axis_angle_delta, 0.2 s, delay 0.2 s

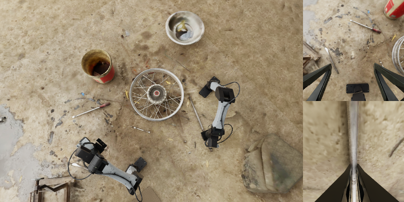R -224 -108 15, -2 4 -100, 49 87 3, 14. L 274 478 311, 49 -2 -87, -1 -100 2, 98. Camera 9 249 1465, 17 -18 -97, -73 -68 0

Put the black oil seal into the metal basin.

right position: 0.0 0.1 0.3; rotation: -0.13 0.99 -0.06 0.3; gripper: 3.8
